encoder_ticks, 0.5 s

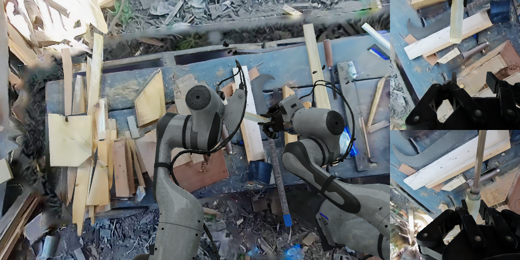R joints -8 -10 33 -138 35 146 -59, 487 -120 255, 21 36 -91, -84 54 2, 29. L joints -27 14 0 -96 -15 111 -85, 545 40 308, -9 -22 -97, -88 47 -3, 60. Camera 450 156 1424, 6 -1 -100, -26 -97 0
1960,1939,2423,482,2443,3705,1377,29,1739,2208,2045,958,1878,3310,1085,60

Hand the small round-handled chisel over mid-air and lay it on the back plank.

1831,2013,2405,485,2316,3820,1584,0,1822,2053,2104,818,1885,3252,1214,60
